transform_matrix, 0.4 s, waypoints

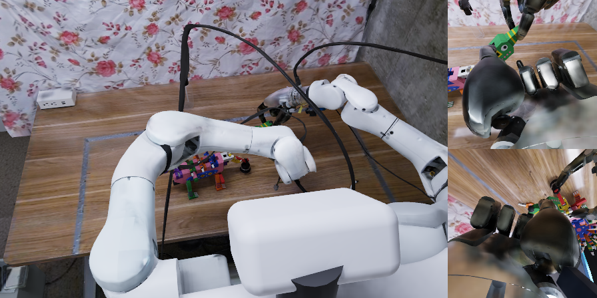R 576 -138 196, -14 27 -95, -96 -29 6, 21, tips 2 -156 237, 3 -187 239, 9 -149 145, 31 -152 139, 49 -153 126. L 517 -123 183, 95 30 -9, 14 -68 -72, 56, tips -38 139 229, -37 206 226, -17 158 128, 3 162 122, 21 171 111. Camera -174 120 1060, 61 -9 -78, -15 -99 0
right matrix: 0.257 -0.956 -0.139 0.576 -0.918 -0.287 0.273 -0.138 -0.301 0.057 -0.952 0.196; gripper: 0.021; thumb: 0.002 -0.156 0.237; index: 0.003 -0.187 0.239; middle: 0.009 -0.149 0.145; ring: 0.031 -0.152 0.139; little: 0.049 -0.153 0.126
left matrix: 0.276 0.140 0.951 0.517 -0.673 -0.678 0.295 -0.123 0.686 -0.722 -0.093 0.183; gripper: 0.056; thumb: -0.038 0.139 0.229; index: -0.037 0.206 0.226; middle: -0.017 0.158 0.128; ring: 0.003 0.162 0.122; little: 0.021 0.171 0.111

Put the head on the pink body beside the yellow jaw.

right matrix: 0.168 -0.976 -0.135 0.563 -0.780 -0.216 0.587 -0.129 -0.603 0.007 -0.798 0.175; gripper: 0.000
left matrix: 0.407 0.146 0.901 0.445 -0.450 -0.827 0.337 -0.079 0.795 -0.543 -0.271 0.143; gripper: 0.022; thumb: -0.031 0.156 0.224; index: -0.030 0.186 0.222
